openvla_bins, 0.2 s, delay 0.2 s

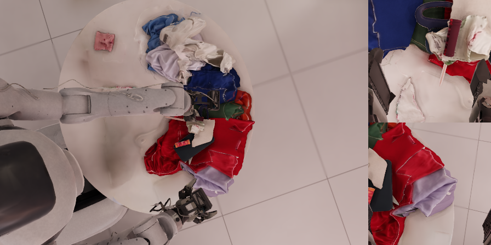R 74 243 1242, 70 -40 59, 52 85 -4, 121. L 38 -54 1400, 31 7 95, 0 100 -7, 84. Camera 1575, 0 -8 -100

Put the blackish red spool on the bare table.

128 128 128 128 128 128 255 131 132 131 128 125 129 175
